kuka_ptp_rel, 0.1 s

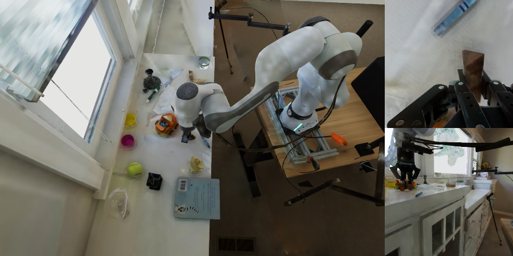R joints 17 18 -11 -103 4 123 29, 639 73 36, 2 0 -100, 41 91 1, 22. Camera 701 471 914, -9 -44 -89, -98 20 0

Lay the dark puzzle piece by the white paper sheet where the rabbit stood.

PTP_REL {A1 0.02, A2 0.02, A3 -0.01, A4 -0.06, A5 0.00, A6 -0.02, A7 0.01}
GRIP(0.3)
